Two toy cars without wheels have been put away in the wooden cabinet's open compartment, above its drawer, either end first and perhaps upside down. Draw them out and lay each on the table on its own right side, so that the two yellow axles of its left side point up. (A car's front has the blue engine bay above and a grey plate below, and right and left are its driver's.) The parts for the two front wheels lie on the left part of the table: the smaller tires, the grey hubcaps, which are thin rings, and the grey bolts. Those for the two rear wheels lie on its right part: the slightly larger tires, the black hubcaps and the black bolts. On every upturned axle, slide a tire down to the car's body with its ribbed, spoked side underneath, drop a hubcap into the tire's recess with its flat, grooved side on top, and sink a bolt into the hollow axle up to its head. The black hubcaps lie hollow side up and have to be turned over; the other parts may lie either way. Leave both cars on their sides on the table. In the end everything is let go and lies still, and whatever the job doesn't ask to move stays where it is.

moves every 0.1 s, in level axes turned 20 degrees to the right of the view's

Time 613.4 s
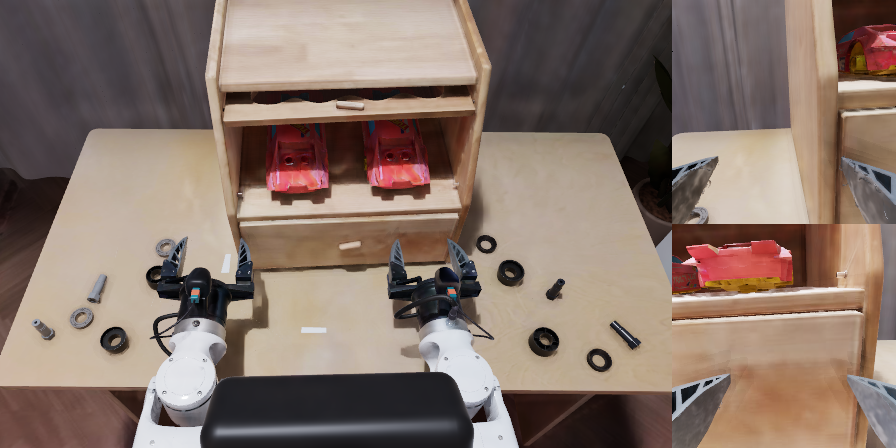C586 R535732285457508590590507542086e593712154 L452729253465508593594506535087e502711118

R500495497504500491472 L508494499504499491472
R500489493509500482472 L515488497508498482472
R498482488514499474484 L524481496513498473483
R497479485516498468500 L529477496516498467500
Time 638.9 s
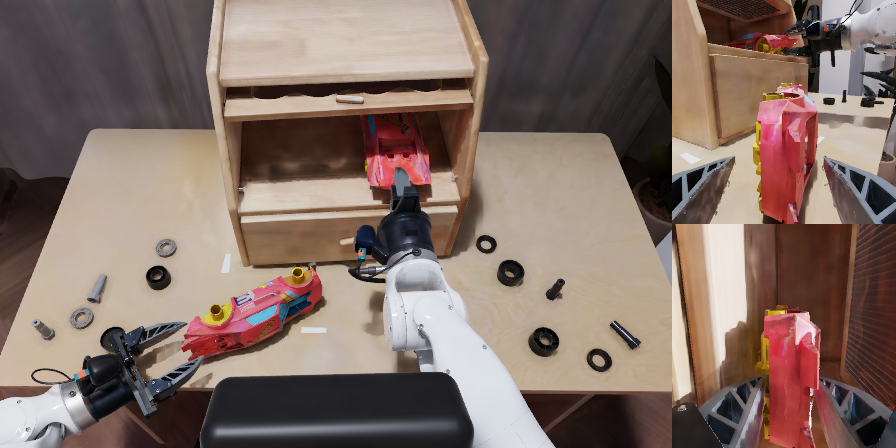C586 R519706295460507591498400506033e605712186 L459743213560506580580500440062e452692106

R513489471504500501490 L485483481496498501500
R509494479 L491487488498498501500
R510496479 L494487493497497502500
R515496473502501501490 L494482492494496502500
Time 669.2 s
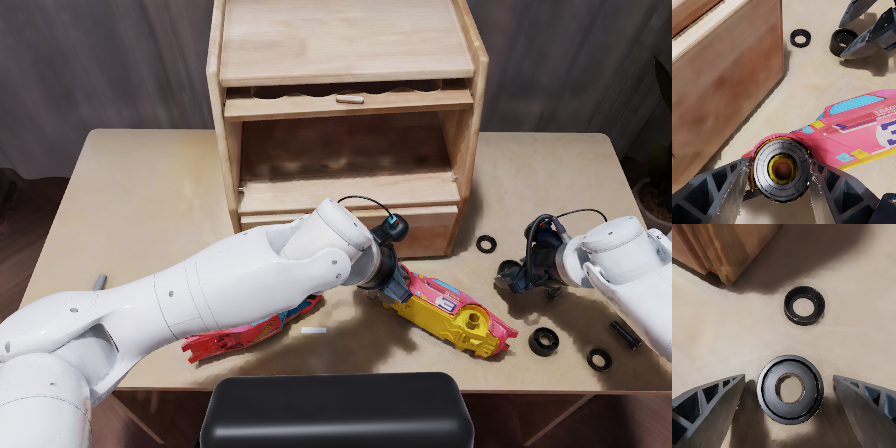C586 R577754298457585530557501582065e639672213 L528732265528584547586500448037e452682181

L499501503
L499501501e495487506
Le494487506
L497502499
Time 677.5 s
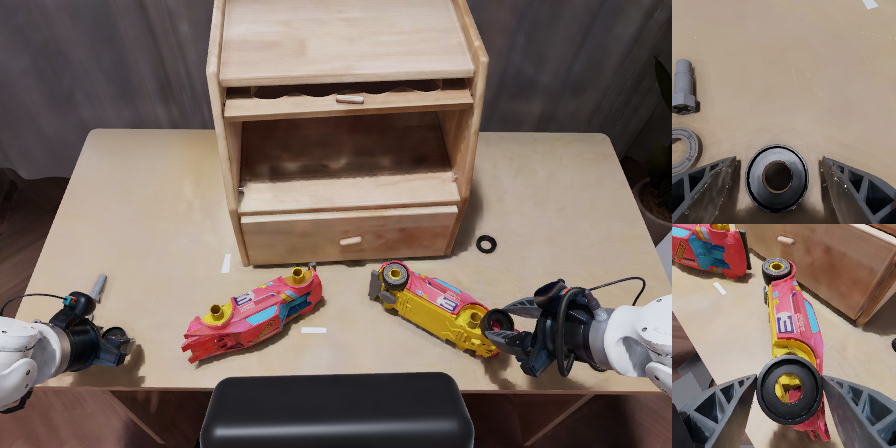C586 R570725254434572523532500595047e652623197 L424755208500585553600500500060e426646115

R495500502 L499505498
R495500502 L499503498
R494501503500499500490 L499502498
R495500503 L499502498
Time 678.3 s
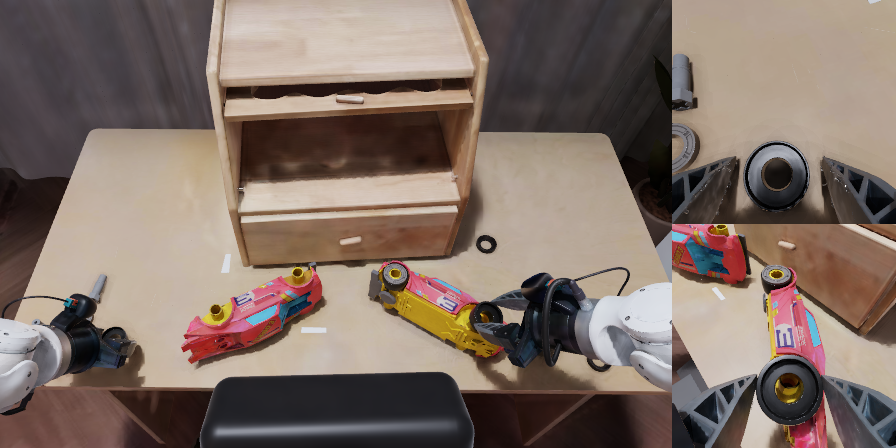C586 R566726256434572522532500595047e652628199 L424756208500585553600500500060e426646116

R494500503
R495500503
R497501502
R499503501
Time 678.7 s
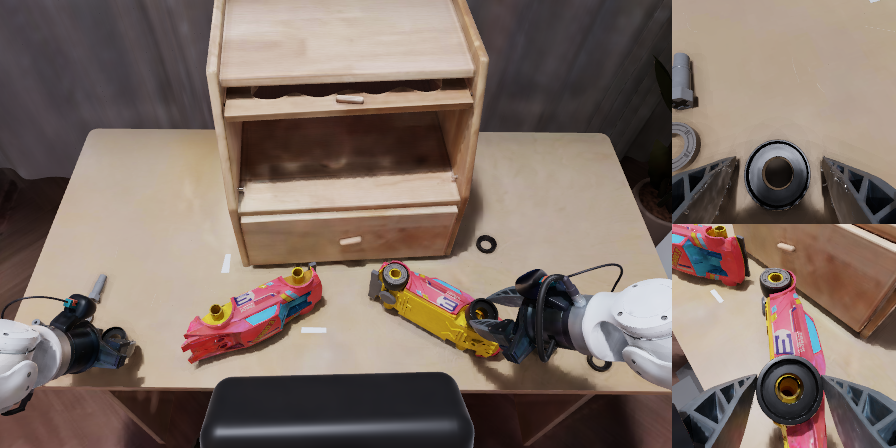C586 R565726257434571522532500595047e653630199 L424756208500585553600500500060e426646116

R499504500
R500504500
R500503500
R499502500
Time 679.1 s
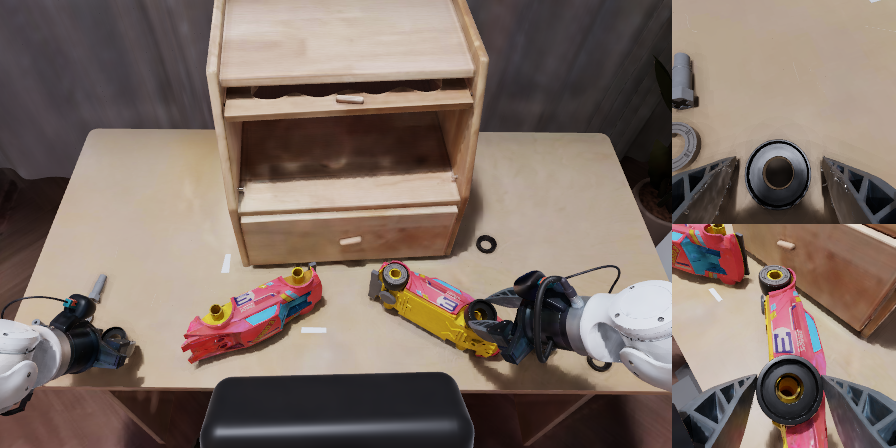C586 R564727257434571522532500595047e653631200 L424756208500585553600500500060e426646116

R498502500
R498502500
R498501501
R498500501499500498490
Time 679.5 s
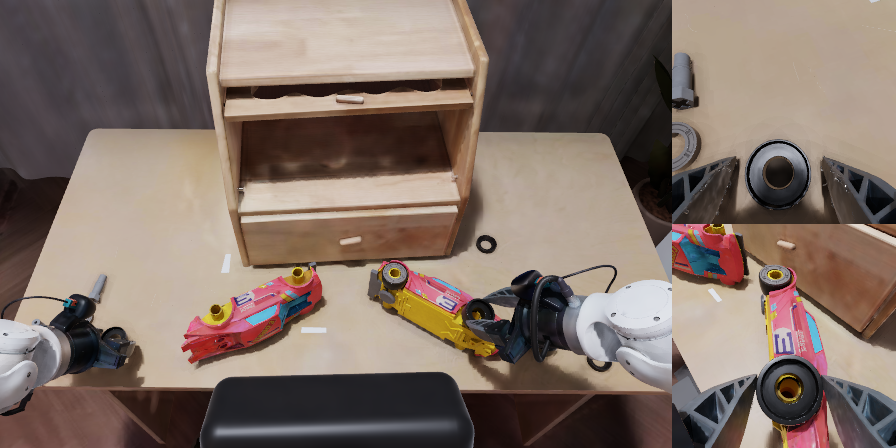C586 R564728258434572522532500595047e653633200 L424756208500585553600500500060e426646116

R498501500498500494490
R497501499497500492490
R496500499497500491490
R497500499497500491490
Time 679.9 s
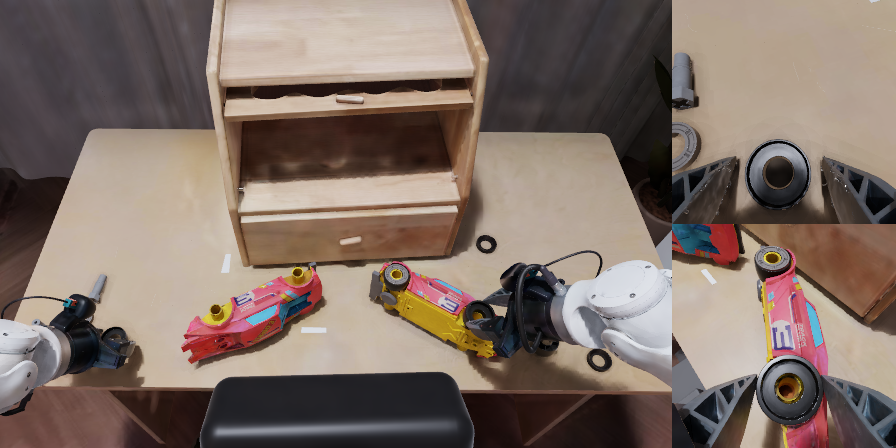C586 R564729257444581519533500595047e653637201 L424756208500585553600500500060e426646116

R496498500498499493490
R496499500498499493490
R497501500499500497490
R497502500
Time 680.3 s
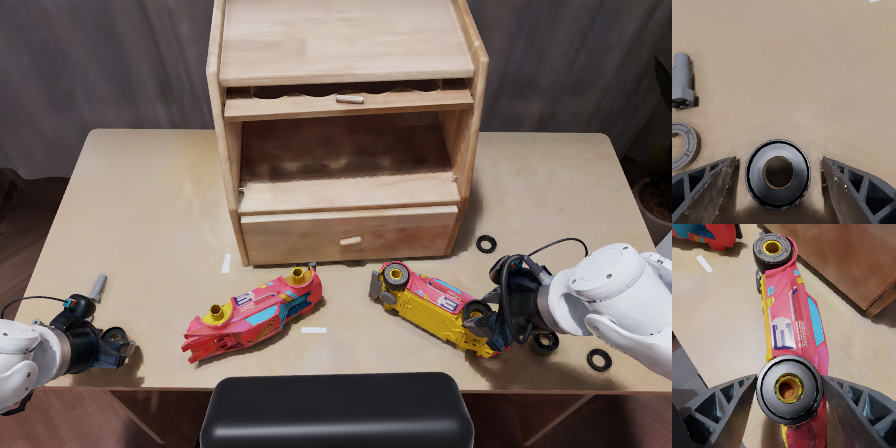C586 R563729258450585517532500595047e652642203 L424756208500585553600500500060e426646116

R499503499
R500502499
hold
hold
hold
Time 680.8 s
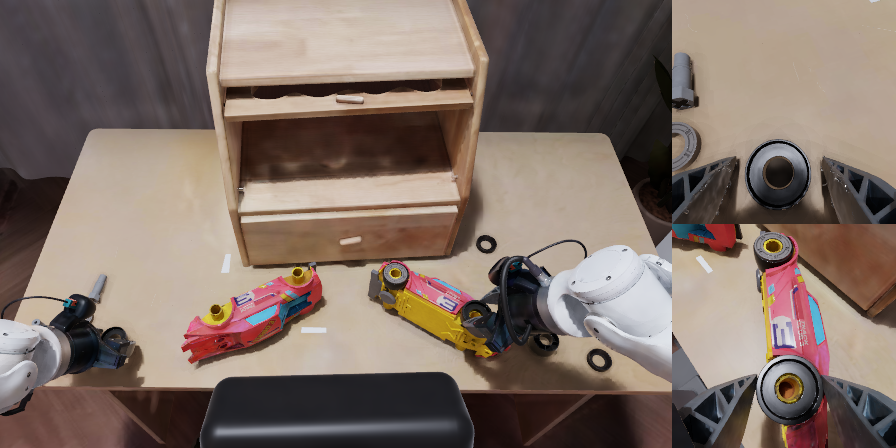C586 R563730258450585517532500595047e652642203 L424756208500585553600500500060e426646116

R500501499499499500514 L500500500500500500460
R500501499499499500513 L500500500500500500460
R500500500500500500511 L500500500500500500460
L500500500500500500460
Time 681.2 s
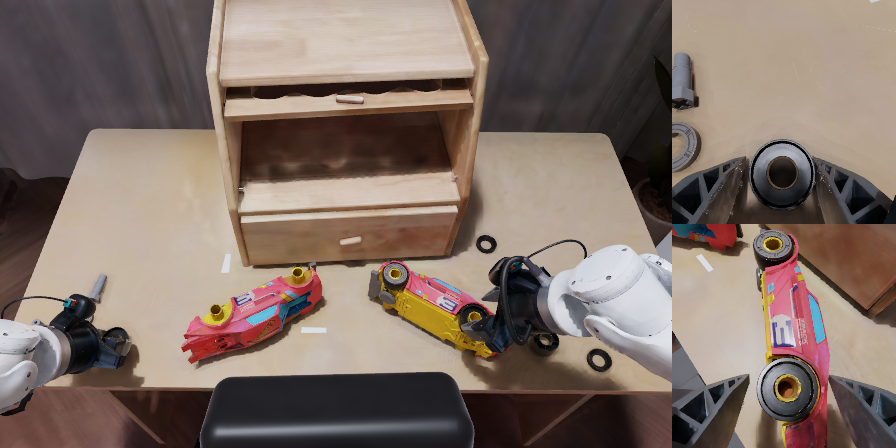C586 R563730258450585517532500595058e652642203 L424756208500585553600500500045e426646116

L500500500500500500460
L500500500500500500460
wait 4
R500491500 L501491501
R500482500 L501482501
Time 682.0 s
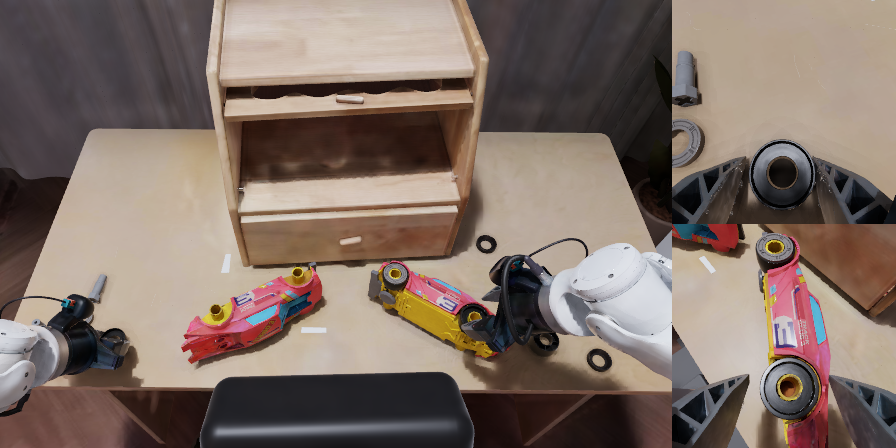C586 R563728257450585516532501595058e653640202 L424754207500586552600500500045e426645114

R512479504500503500500 L509466507501502500490
R524481507500506500500 L517457511502504499490
R540489510501509499500 L526450517505506499490
R549495510500511499500 L529448517505507499490
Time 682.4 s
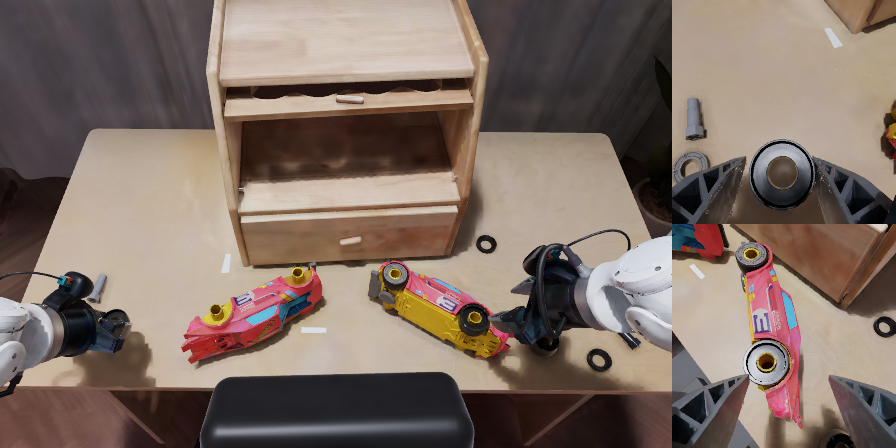C586 R574721260451585521540501591058e652626198 L430737211503584554600500494045e428640109

R556505511500513498500 L533449519505508498490
R558511513500514498500 L534450520506508499490
R555522512499515499500 L539461521505508499490
R552529512500515499500 L543471523505508499490
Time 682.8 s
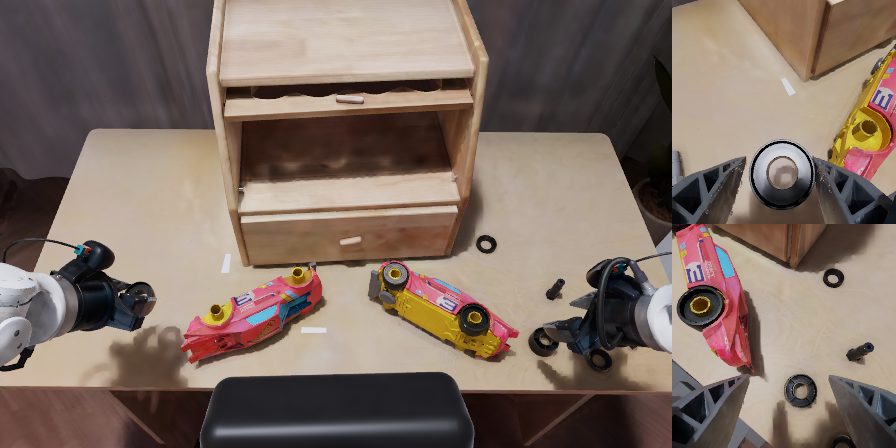C586 R595726265457585530557500582059e651619194 L444720218510580559599499484045e429639108

R549537509499515499500 L550485527505508499490
R547541508499514500500 L555494529505508499490
R542539507499513500500 L559499528504509498490
R538534506499511499500 L558500528504509498490
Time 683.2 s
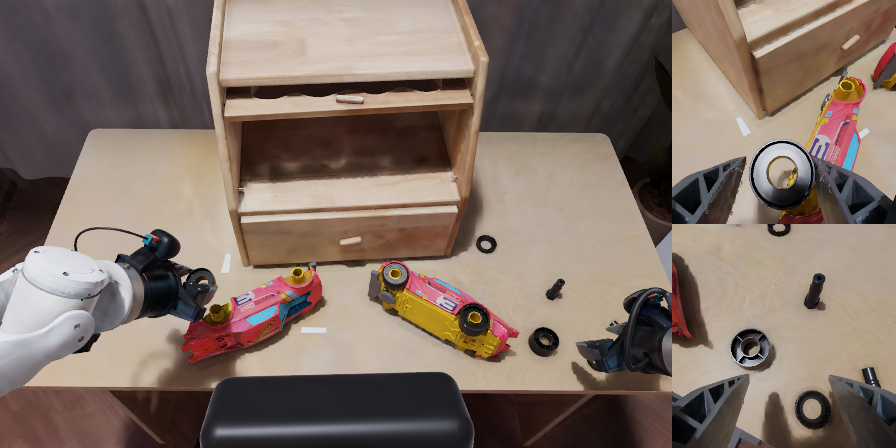C586 R611740268462585537570501571059e652624196 L462718229516577562597500475045e425645117

R526524505500508499500 L554504526504508498490
R519517504500506499500 L552508524504508498490
R509509502 L539512518503507499490e501530528
R505504501 L527515513503506499490e504527518
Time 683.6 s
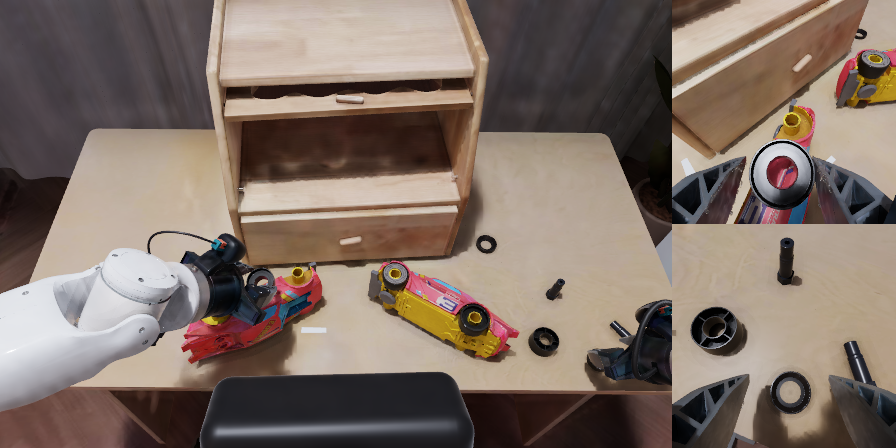C586 R618747270466585540576500565059e653628198 L483722239525573564593500463045e424656133

R502501500 L512514508502503499490
L504513502
L501508500
L502503500
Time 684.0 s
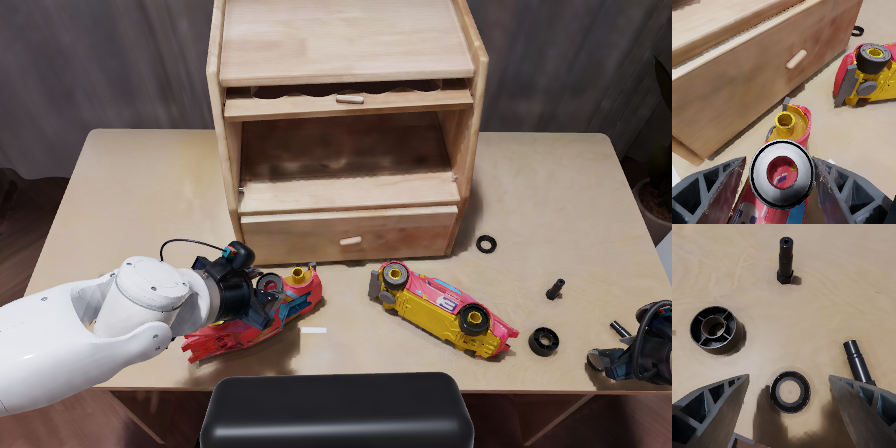C586 R619747270466585540576500565059e653628198 L485726240527572564592500462045e425660135

L502500501
hold
hold
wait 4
R500503500 L501500502
